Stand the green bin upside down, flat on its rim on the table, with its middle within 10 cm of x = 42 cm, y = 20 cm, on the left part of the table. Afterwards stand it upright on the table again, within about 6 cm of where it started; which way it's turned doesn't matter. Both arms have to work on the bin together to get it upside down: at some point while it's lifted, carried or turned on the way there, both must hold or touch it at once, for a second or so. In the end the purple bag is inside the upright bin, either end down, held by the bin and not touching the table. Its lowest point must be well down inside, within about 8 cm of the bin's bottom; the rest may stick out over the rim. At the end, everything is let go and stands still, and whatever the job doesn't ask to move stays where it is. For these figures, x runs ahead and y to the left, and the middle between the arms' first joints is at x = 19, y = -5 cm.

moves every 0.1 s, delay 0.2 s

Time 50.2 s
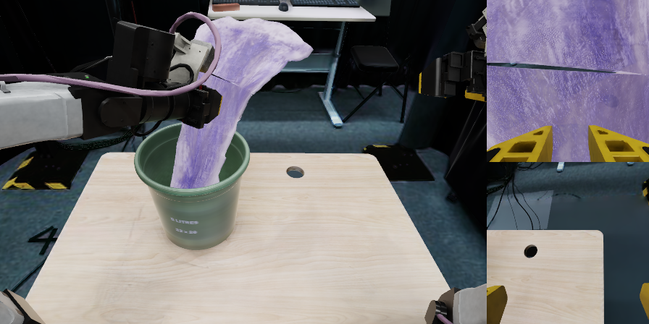C540 R595563377480564574598516512094 L490573382546539580586502450024

L501526508499498499490
L501525508499499499490
L501517507
L500512507501499498490
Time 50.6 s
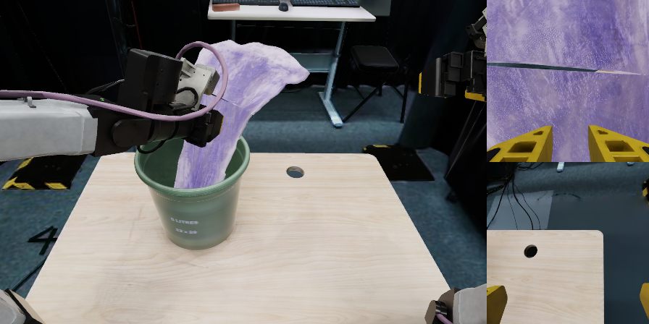C540 R595563377480564574598516512094 L490584382545543578586502450024

L500504507502498497490
L500502506
L499502504500498498528
L499502504500499499528
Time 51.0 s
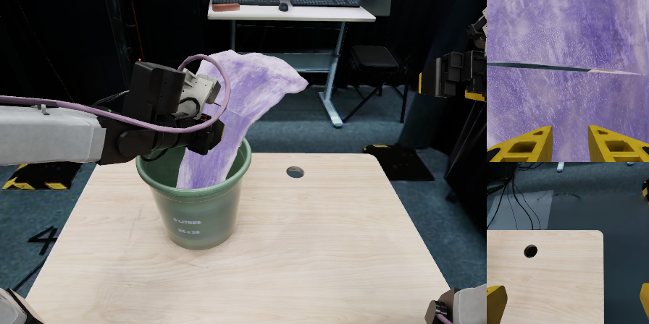C540 R595563377480564574598516512094 L491588383545543578586501450024

L499502504500499499524
L499502504
L499501503
L499499502
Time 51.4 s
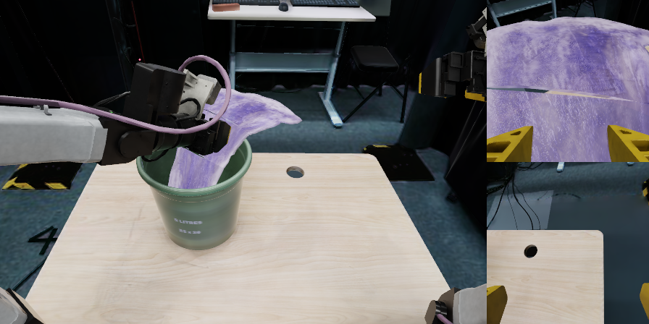C540 R595563377480564574598516512094 L491588383545543578587501450051

L496494495501499499515
L493489488501499499515
L485477474501499500527
L480462462501500500519
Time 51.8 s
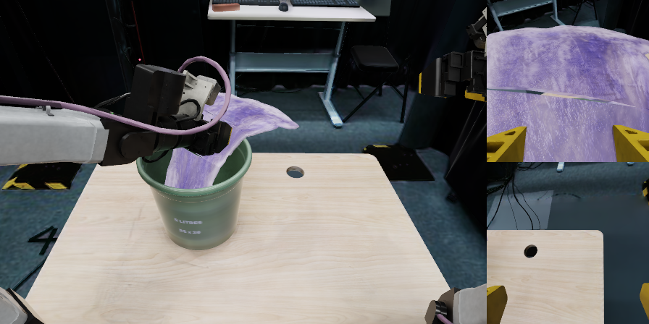C540 R595563377480564574598516512094 L490589383545543578587500450061

L476450455501500500520
L474449452499499501510
L477453456497499503506
L478453460497499503500
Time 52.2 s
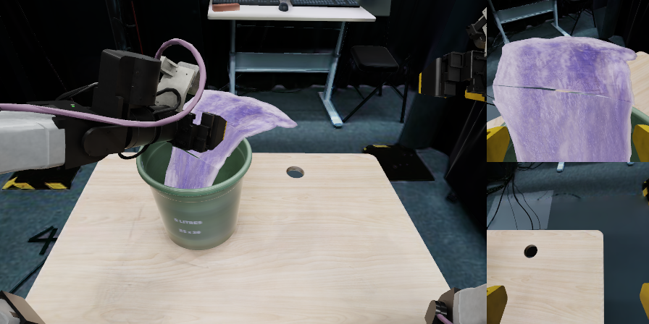C540 R595563377480564574598516512094 L484577374546539580587499450090

L483470473497499503500
L488488482496499504500
L493502490496499504500
L495503493497499504500
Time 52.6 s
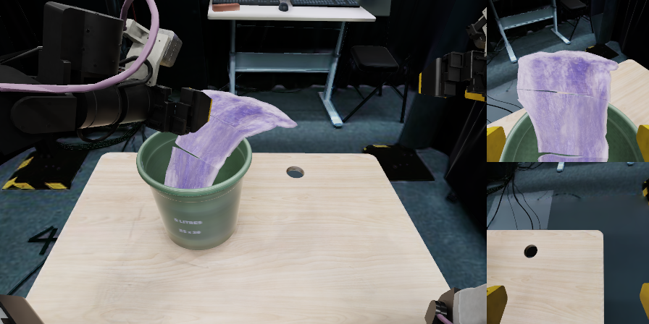C540 R595563377480564574598516512094 L479563365547538580587499450093

L497497495
L497495496
L498493497
L498492498
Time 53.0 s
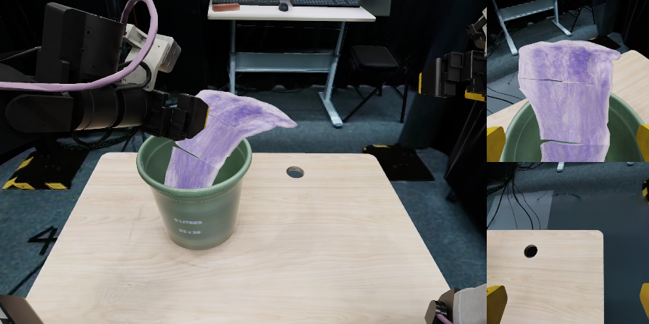C540 R595563377480564574598516512094 L478565363545543579587500451093

L499494498
L499497499
L499497499
L499497499
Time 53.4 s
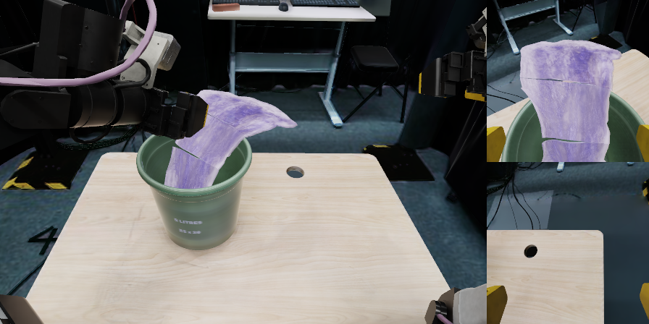C540 R595563377480564574598516512094 L478564363544543579587500451093

L500498500
hold
hold
hold
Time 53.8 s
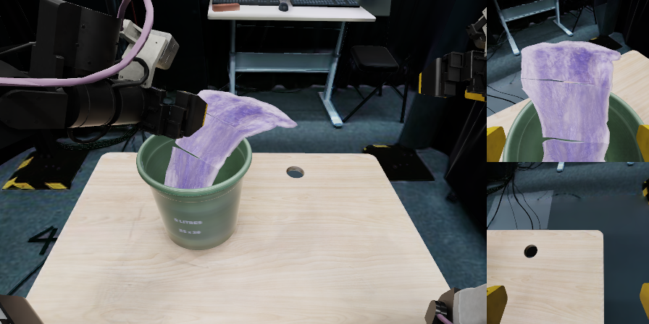C540 R595563377480564574598516512094 L478563362544542579587500451093

hold
hold
hold
hold
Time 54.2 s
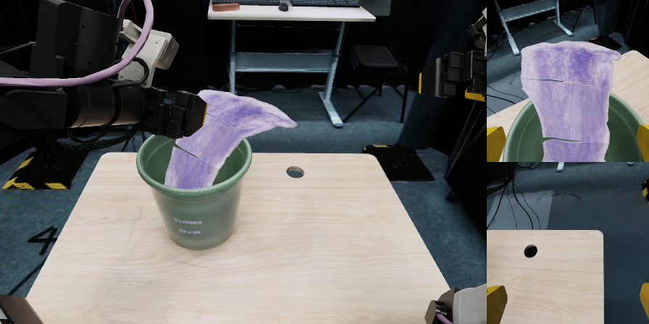C540 R595563377480564574598516512094 L478563362544542579587500451093

hold
hold
hold
hold
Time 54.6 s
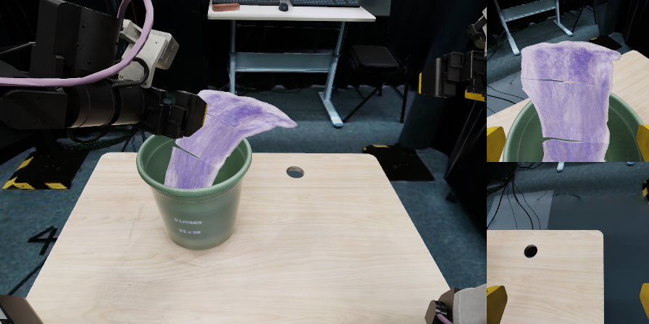C540 R595563377480564574598516512094 L478563362544542579587500451093

hold
hold
hold
hold
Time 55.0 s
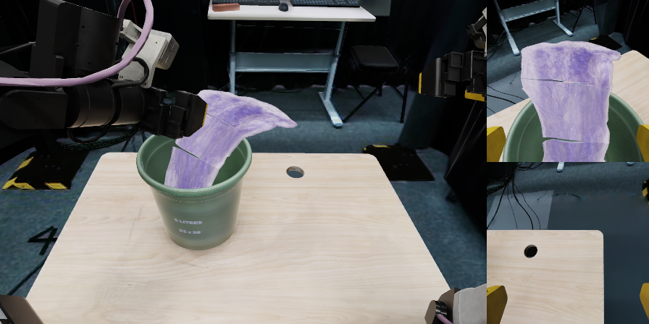C540 R595563377480564574598516512094 L478563362544542579587500451093

done
